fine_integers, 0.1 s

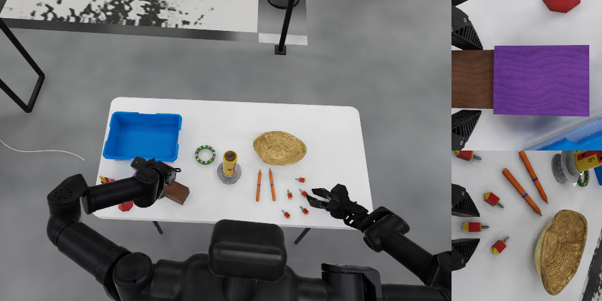R 412 -304 53, 49 51 -71, 72 -69 0, 31. L 395 310 32, 1 2 -100, 93 -37 0, 82. Camera -26 35 1298, 44 3 -90, 9 -100 1
41204,-30401,5331,-24371,-10437,-10111,3060,39481,31029,3187,-25902,-17540,-310,8170

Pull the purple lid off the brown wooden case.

41206,-30402,5332,-24373,-10443,-10107,3212,39374,31097,2978,-25815,-17623,-217,5128
